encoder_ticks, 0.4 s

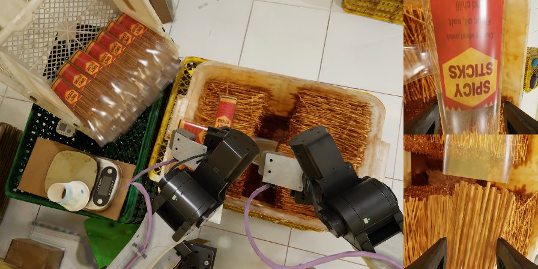R joints 42 91 112 -87 5 -55, 255 -18 323, 37 21 -91, 92 7 39, 41. L joints -30 70 86 -74 -20 -110, 266 143 312, 61 5 -79, 79 -9 60, 53. Camera 114 68 1038, 21 16 -96, 24 -97 -11
2527,3085,3326,1060,2106,1420,41,1702,2848,3032,1209,1817,797,53

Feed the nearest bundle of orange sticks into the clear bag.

2549,3125,3355,1051,2099,1423,31,1702,2847,3026,1208,1810,793,42
